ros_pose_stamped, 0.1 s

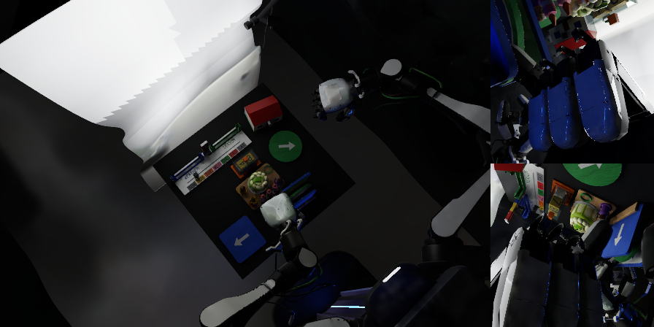R 408 -290 159, -43 44 -79, -71 -70 0, 25, tips 40 97 67, 43 46 72, 23 74 5, 38 72 -9, 49 71 -26. L 293 -12 100, -6 -78 -63, 99 -10 3, 10, tips 34 -91 72, 34 -53 73, 17 -76 7, 31 -76 -4, 42 -79 -24. Camera 215 248 1392, 21 -19 -96, -68 -74 0
right_pose: {position: {x: 0.4080, y: -0.2901, z: 0.1590}, orientation: {x: -0.872, y: 0.364, z: 0.301, w: 0.126}}
right_gripper: {position: 0.0255}
right_thumb: {thumb_x: 0.0404, thumb_y: 0.0970, thumb_z: 0.0671}
right_index: {index_x: 0.0431, index_y: 0.0456, index_z: 0.0725}
right_middle: {middle_x: 0.0231, middle_y: 0.0743, middle_z: 0.0045}
right_ring: {ring_x: 0.0381, ring_y: 0.0718, ring_z: -0.0095}
right_little: {little_x: 0.0494, little_y: 0.0705, little_z: -0.0260}
left_pose: {position: {x: 0.2928, y: -0.0124, z: 0.1001}, orientation: {x: 0.675, y: 0.599, z: -0.311, w: 0.298}}
left_gripper: {position: 0.0102}
left_thumb: {thumb_x: 0.0343, thumb_y: -0.0909, thumb_z: 0.0719}
left_index: {index_x: 0.0345, index_y: -0.0530, index_z: 0.0726}
left_middle: {middle_x: 0.0172, middle_y: -0.0764, middle_z: 0.0074}
left_ring: {ring_x: 0.0310, ring_y: -0.0756, ring_z: -0.0037}
left_little: {little_x: 0.0423, little_y: -0.0795, little_z: -0.0242}

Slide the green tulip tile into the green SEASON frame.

right_gripper: {position: 0.0302}
right_thumb: {thumb_x: 0.0404, thumb_y: 0.0963, thumb_z: 0.0670}
right_index: {index_x: 0.0431, index_y: 0.0457, index_z: 0.0725}
left_pose: {position: {x: 0.2937, y: -0.0126, z: 0.1023}, orientation: {x: 0.675, y: 0.599, z: -0.309, w: 0.300}}
left_gripper: {position: 0.0148}
left_thumb: {thumb_x: 0.0343, thumb_y: -0.0906, thumb_z: 0.0718}
left_index: {index_x: 0.0344, index_y: -0.0535, index_z: 0.0724}
left_middle: {middle_x: 0.0171, middle_y: -0.0764, middle_z: 0.0074}
left_little: {little_x: 0.0422, little_y: -0.0795, little_z: -0.0242}
